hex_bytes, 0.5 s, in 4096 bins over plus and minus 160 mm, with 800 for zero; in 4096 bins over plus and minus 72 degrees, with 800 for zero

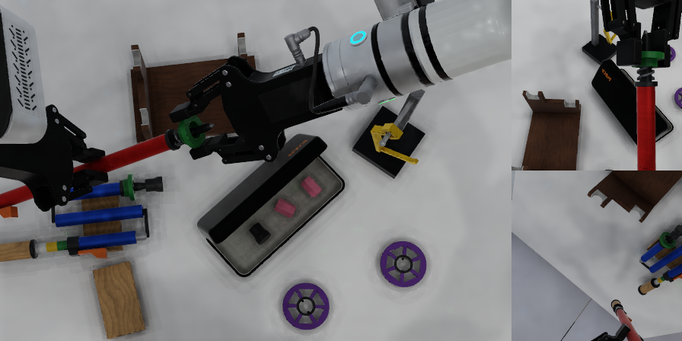R -50 665 213, -84 53 -13, 44 53 -73, 30. L -151 722 195, 49 87 8, 17 0 -99, 15. Camera 924, 0 97 26, 100 0 0

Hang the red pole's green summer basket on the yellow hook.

8038047E28067F317AAE88197FF801801807800FFF
